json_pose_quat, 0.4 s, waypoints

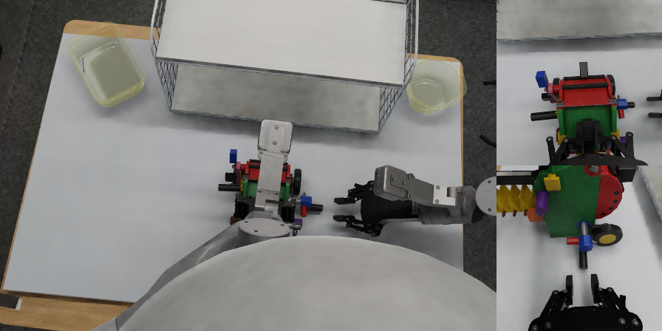R 364 -101 37, 1 83 -56, 100 1 4, 23. L 340 34 131, 52 1 -85, 2 -100 0, 14. Camera 96 34 1021, 32 4 -95, 11 -99 0
{"right": {"position": [0.364, -0.101, 0.037], "rotation": [0.323, -0.614, -0.633, -0.342], "gripper": 0.023}, "left": {"position": [0.340, 0.034, 0.131], "rotation": [0.004, -0.963, -0.010, -0.270], "gripper": 0.014}}

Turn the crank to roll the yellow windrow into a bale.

{"right": {"position": [0.369, -0.066, 0.016], "rotation": [0.323, -0.609, -0.638, -0.345], "gripper": 0.024}, "left": {"gripper": 0.000}}
